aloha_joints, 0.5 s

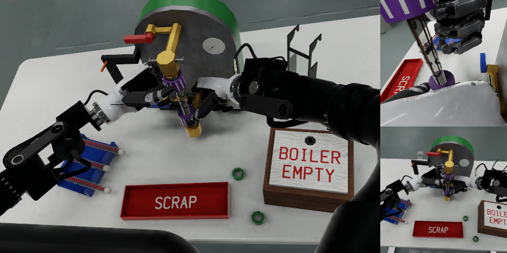R joints 74 -21 -4 70 -45 7 -5, 441 -9 91, -29 85 -43, 95 22 -22, 37, tips -42 121 189, -44 176 205, -49 122 151, -69 128 142, -89 134 133. L joints -35 11 -47 -64 45 -24 -16, 442 -9 210, -11 -89 44, 99 -14 -3, 36, tips 37 93 198, 40 163 210, 44 111 154, 66 116 149, 87 119 142. Camera 6 -209 714, 53 25 -81, 13 -97 -22
[-0.607, 0.187, -0.813, -1.115, 0.784, -0.425, -0.275, 0.35, 0.037, 0.093, 0.198, 0.040, 0.163, 0.210, 0.044, 0.111, 0.154, 0.066, 0.116, 0.149, 0.087, 0.119, 0.142, 1.284, -0.368, -0.077, 1.224, -0.779, 0.115, -0.086, 0.39, -0.042, 0.121, 0.189, -0.044, 0.176, 0.205, -0.049, 0.122, 0.151, -0.069, 0.128, 0.142, -0.089, 0.134, 0.133]

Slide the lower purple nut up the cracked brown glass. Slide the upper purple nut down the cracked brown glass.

[-0.524, 0.226, -0.818, -1.357, 0.785, -0.155, -0.079, 0.20, 0.037, 0.093, 0.198, 0.040, 0.163, 0.210, 0.044, 0.111, 0.154, 0.066, 0.116, 0.149, 0.087, 0.119, 0.142, 1.223, -0.421, -0.053, 1.369, -0.797, -0.097, -0.128, 0.23, -0.042, 0.121, 0.189, -0.044, 0.176, 0.205, -0.049, 0.122, 0.151, -0.069, 0.128, 0.142, -0.089, 0.134, 0.133]
